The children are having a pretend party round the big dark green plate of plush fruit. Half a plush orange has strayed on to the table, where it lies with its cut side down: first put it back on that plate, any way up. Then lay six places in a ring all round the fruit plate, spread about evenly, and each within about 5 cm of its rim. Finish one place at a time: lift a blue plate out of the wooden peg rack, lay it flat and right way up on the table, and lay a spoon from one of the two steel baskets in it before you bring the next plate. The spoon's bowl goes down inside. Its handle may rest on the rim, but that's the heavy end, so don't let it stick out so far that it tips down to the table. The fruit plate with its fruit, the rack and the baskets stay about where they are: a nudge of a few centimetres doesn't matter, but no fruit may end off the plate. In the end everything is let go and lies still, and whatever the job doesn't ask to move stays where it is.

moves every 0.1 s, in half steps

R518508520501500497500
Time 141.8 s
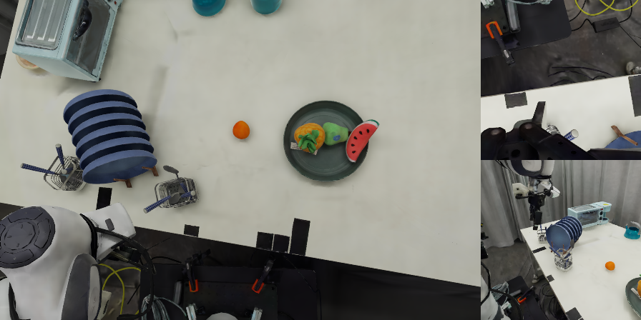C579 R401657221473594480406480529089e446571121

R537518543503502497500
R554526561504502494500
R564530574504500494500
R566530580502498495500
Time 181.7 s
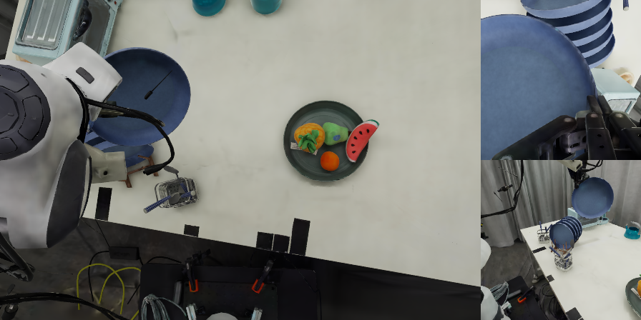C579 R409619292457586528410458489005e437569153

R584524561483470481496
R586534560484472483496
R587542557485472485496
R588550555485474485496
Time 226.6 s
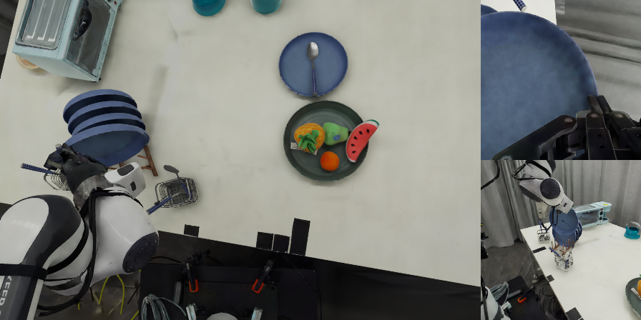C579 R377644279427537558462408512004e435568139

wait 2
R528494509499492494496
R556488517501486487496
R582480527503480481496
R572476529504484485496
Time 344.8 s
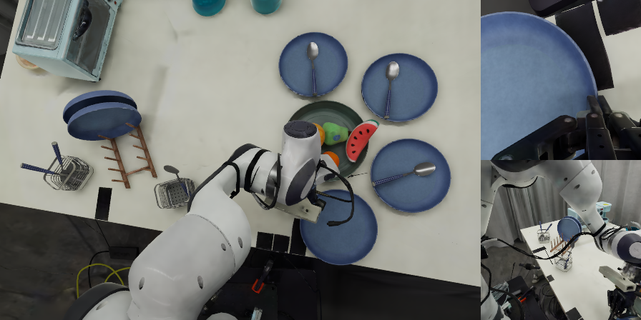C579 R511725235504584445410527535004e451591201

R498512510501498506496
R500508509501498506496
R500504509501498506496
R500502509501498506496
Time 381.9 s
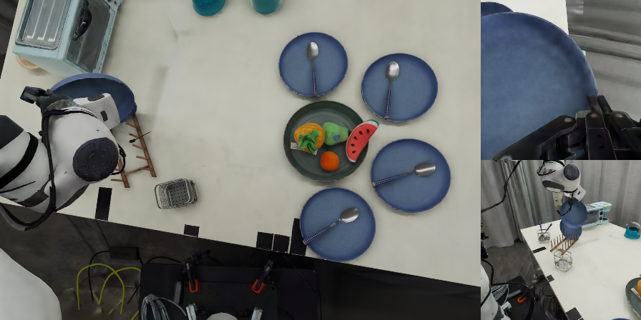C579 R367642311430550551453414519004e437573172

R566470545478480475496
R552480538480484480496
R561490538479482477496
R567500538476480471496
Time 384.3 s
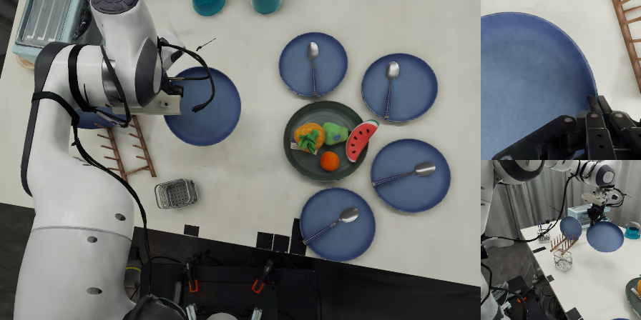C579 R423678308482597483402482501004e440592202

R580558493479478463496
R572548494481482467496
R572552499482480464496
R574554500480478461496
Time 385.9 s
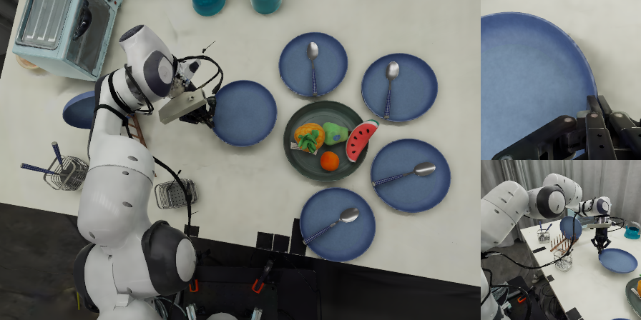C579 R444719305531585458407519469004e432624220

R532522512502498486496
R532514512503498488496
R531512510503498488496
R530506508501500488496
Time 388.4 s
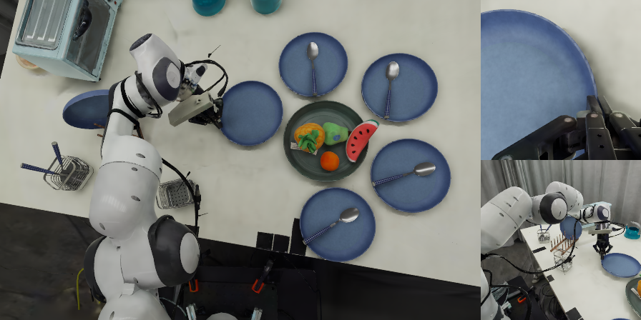C579 R449727307537584459408524468004e432630222

hold
hold
hold
R499498498500500500519
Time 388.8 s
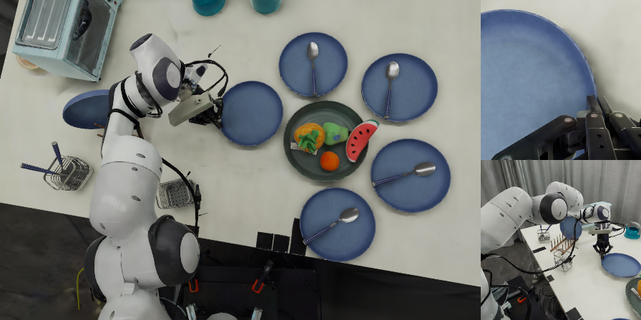C579 R449727307537584459409525468005e432630222

R499498498500500500519
R499498498500500500517
R497496499500500500507
R498494501
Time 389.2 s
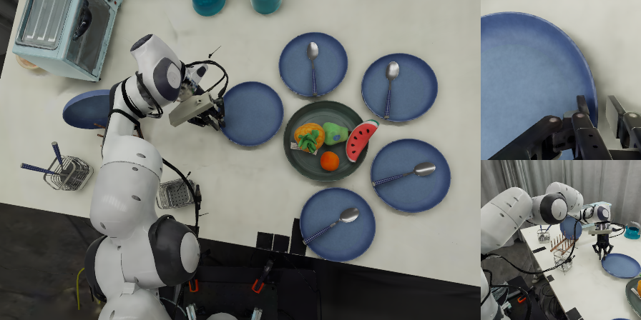C579 R449727307537583459409525468023e432631222

R498494501
R498494501
R498494501
R498494501
R498496501
hold
R490472511
R479448522
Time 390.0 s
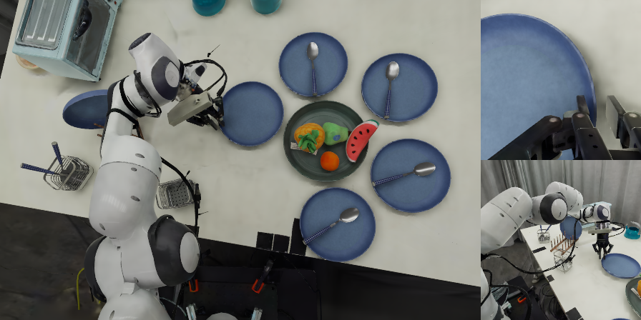C579 R448725307537583459408525468023e432630222

R455424516505508502540
R434414505511514504540
R427438474516522506540
R427460440517526510540
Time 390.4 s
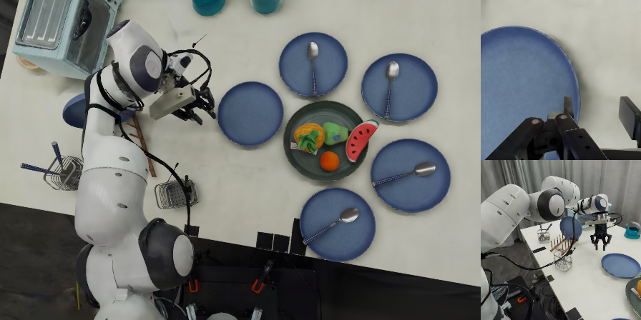C579 R441713309535585462407528476051e430626220

R433480414518528512534
R454494417512522512525
R449494411512522512514
R440494411512524512505
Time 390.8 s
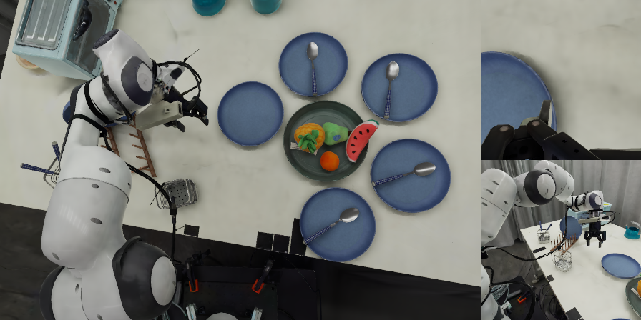C579 R434710301529589464404527488081e428611213

R428492407516526512500
R440494424514520511500
R433488429513520510500
R425484435514520511500
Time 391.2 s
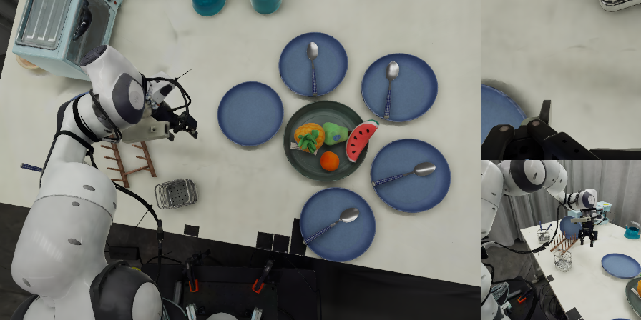C579 R425708293524591467403526500081e427600206

R412484436514522511500
R431488448511518510500
R426484457511516510500
R421482465513516510500
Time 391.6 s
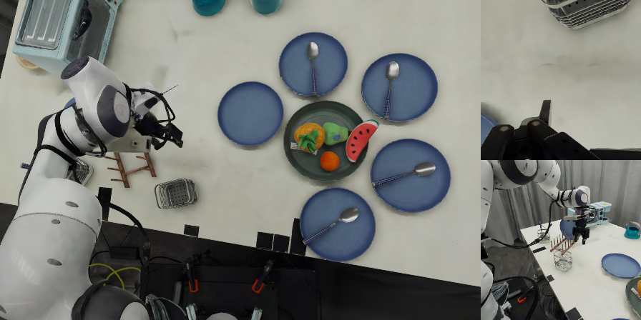C579 R414705288520593470403523510081e426594200

R409480468513516510500
R427486474510512509500
R422484478508512507500
R418482484508512507500
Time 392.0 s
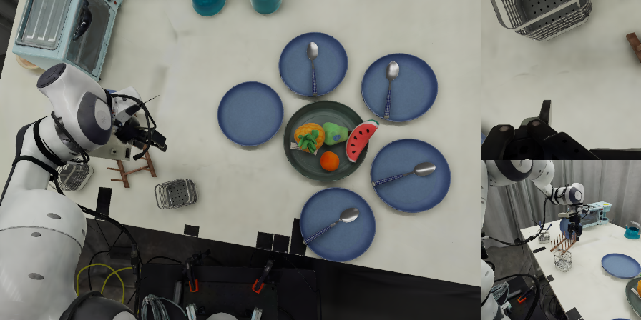C579 R403702286517595473404522516081e424592197

R410480490508514507500
R425484494508510507500
R420480498508510507500
R415478501508510507500
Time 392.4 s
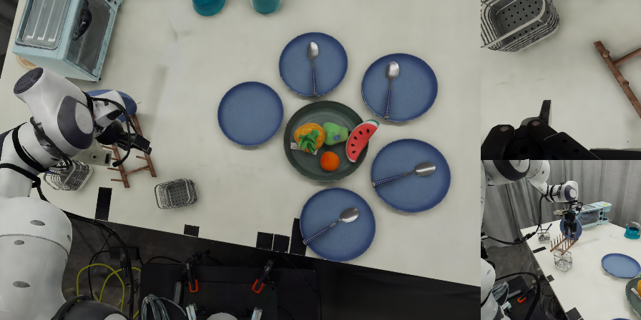C579 R393699285515596476404520522081e422591196

R404474501508512507500
R422480502508510507500
R419480499506512508500
R416482498505512506500
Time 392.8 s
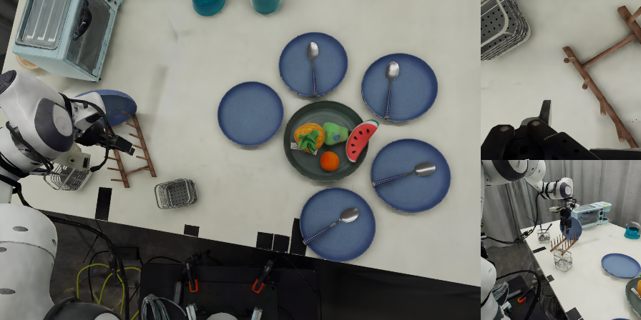C579 R382695285512597479405518527081e419591194

R406478500508514507500
R423484499505510506500
R417484500505512506500
R412486500505514506500
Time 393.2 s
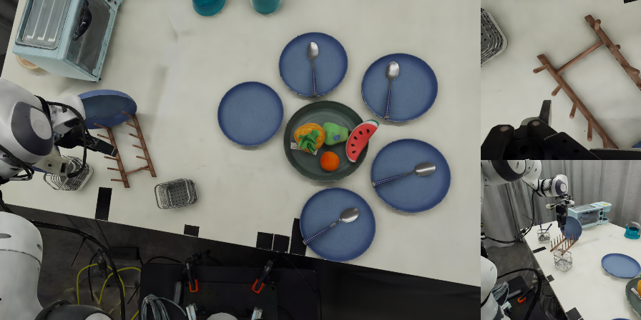C579 R371691284510598483407515533081e417591193

R402484500507516506500
R421490500505512506500
R417490500505512506500
R413488502505514506500
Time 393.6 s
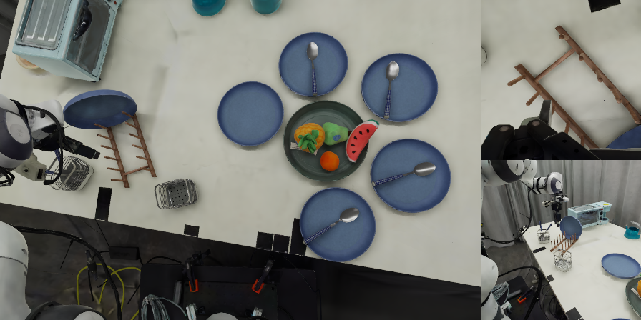C579 R360688283508599486409513539081e414592192

R402486502508516507500
R419492501505512506500
R416490498505514506500
R412490500507516506500
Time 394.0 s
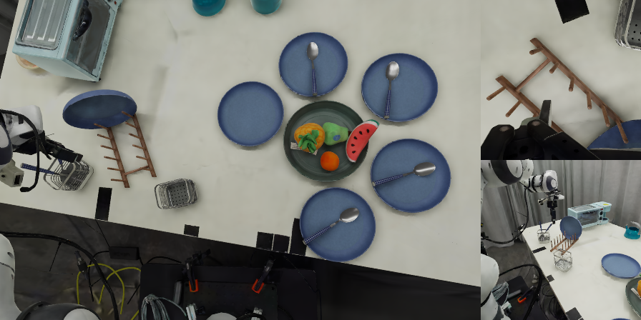C579 R349684282506599490411510546081e411593191

R401486498508518507500
R419490499505514506500
R419492499507514506500
R424492501507514506500
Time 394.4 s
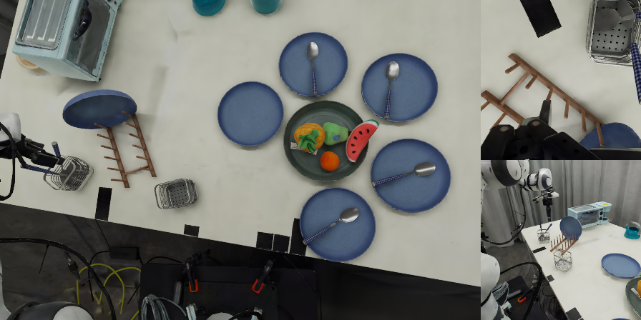C579 R338681281504600494415506552081e407595191

R426494502507514506500
R431494502507512506500
R443498504504510505500
R450500507504508505500
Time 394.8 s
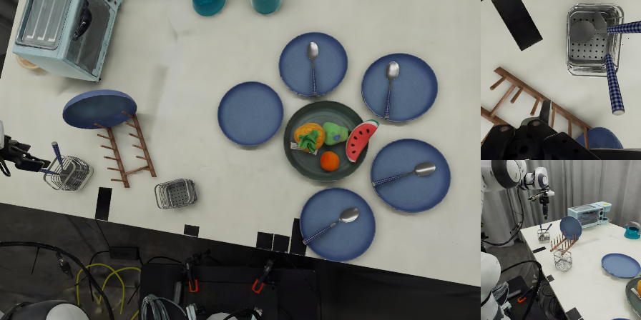C579 R329679280502600497418503557081e405597190

R459502507504506505500
R464502507503506503500
R468502506503506503500
R468504506503506503500
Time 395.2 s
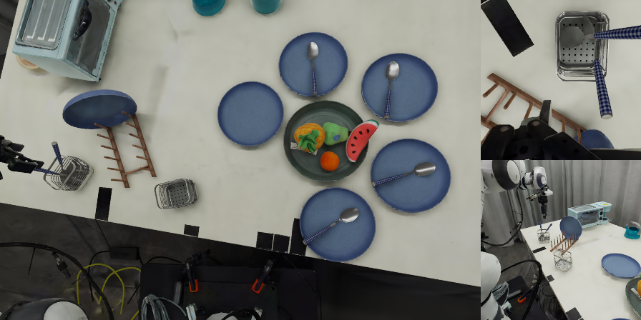C579 R325678280501600498420502560081e403598190

R469504505503504503500
R472504506
R477506508
R482506508
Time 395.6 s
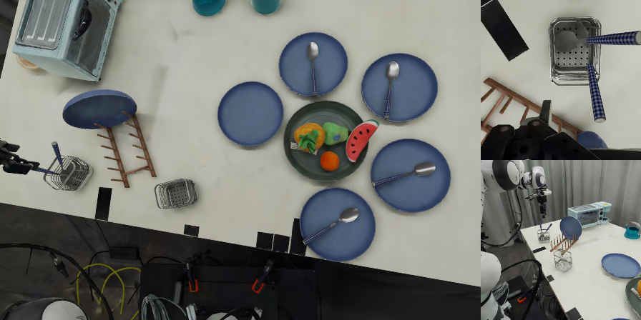C579 R323677279500600499420501561081e402599190

R486508508
R488508508
R490508507
R490508507
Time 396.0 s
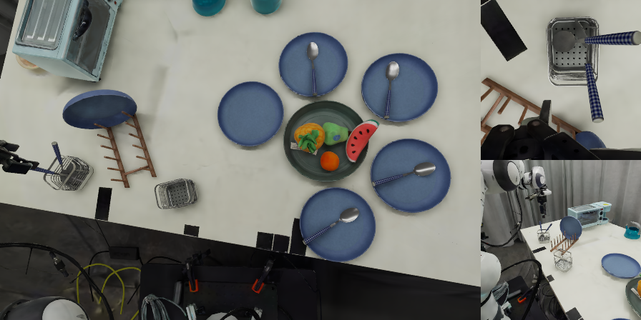C579 R323677280500600499421500561081e402599190

R492508506
R493506503
R495504502
hold
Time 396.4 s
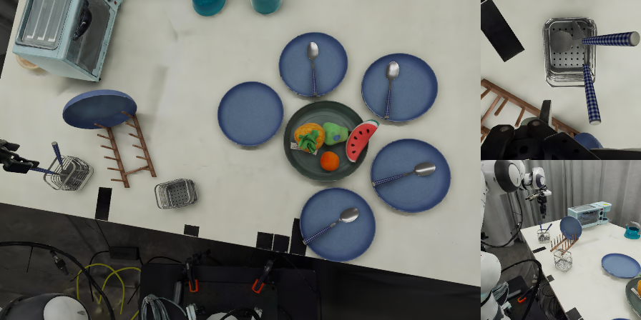C579 R322678280500600500421500561081e401600191

hold
hold
hold
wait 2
R503508503508496499465
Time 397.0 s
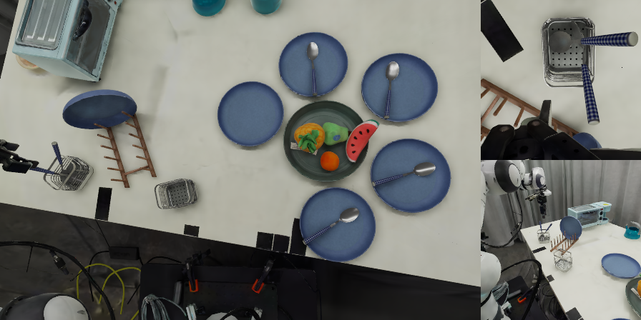C579 R321678281500600500421500561079e401600191

R505516506515492495465
R510536509527484492469
R516554506534478487480
R521554497537474485490
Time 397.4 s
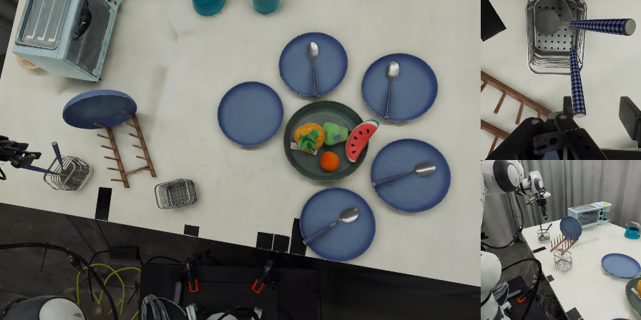C579 R320684285503599515416494554046e400600189

R527544492539474485500
R532544492530480489500
R536544493518486492500
R539542498511492495500
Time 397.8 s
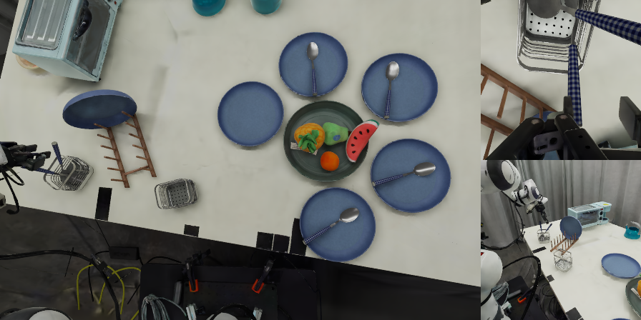C579 R320692287506595530410492544046e399598186

R538538503507494497500
R531530501505496498500
R523526498
R519524498
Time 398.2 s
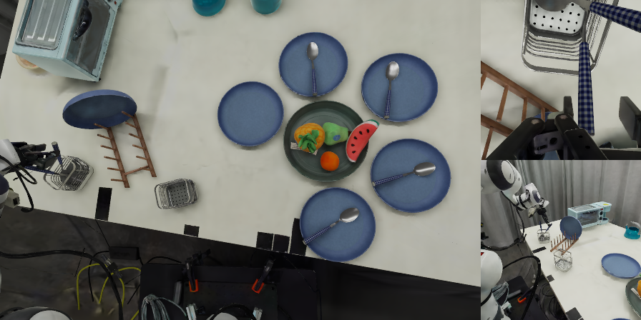C579 R323697288506594532410491542046e399598186

R515522500
R516522502
R517522503
R515522504
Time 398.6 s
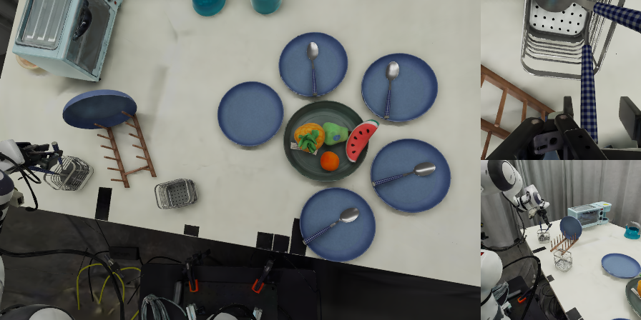C579 R323700289506594533410491542046e398599187

R515520504
R514514502502500499483
R513510501502500499483
R513504501502500499487
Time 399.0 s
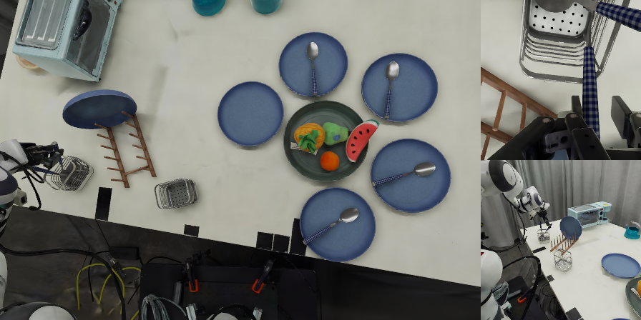C579 R323702289506594533409491542031e398600187

R513502501
R513502499
R512504497
R511502495
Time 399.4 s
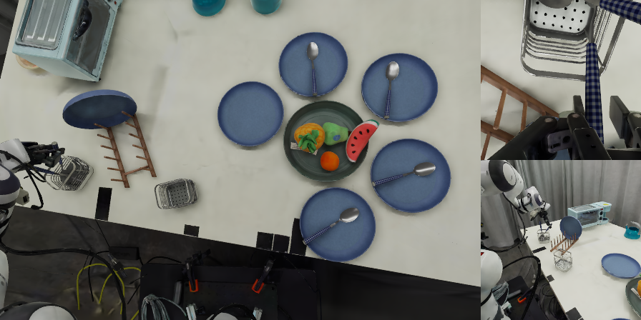C579 R324702290506594533410491542030e398600187

R506500493
R503496492
R501494493
R502492495
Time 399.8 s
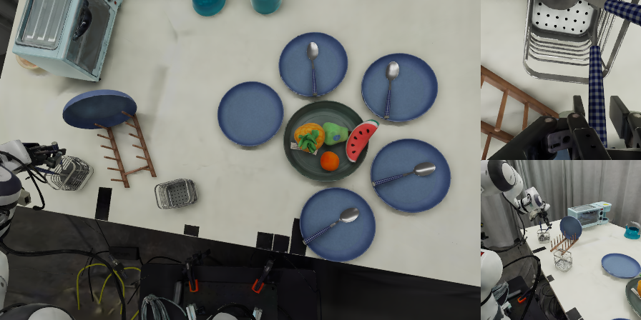C579 R324703289507594534409492541030e398600187

R503494497500500500471
R504496498500500500471
R504498498500500500474
R502500499500500500485
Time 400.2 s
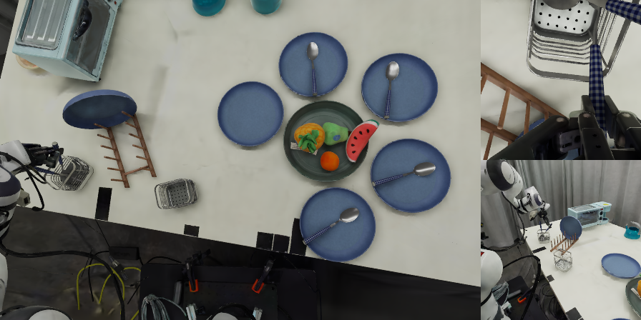C579 R325702289507594534409492541015e398599186

R500500500500500500486
R498500501500500500486
R498500501500500500486
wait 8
R504480518
R511460534
R517440552
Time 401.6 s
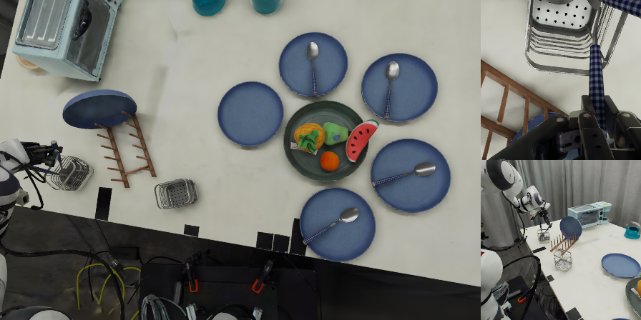C579 R325699291506594534410490542015e399599187

R523426562
R522412558
R516404550495496498490
R505392535493496499490
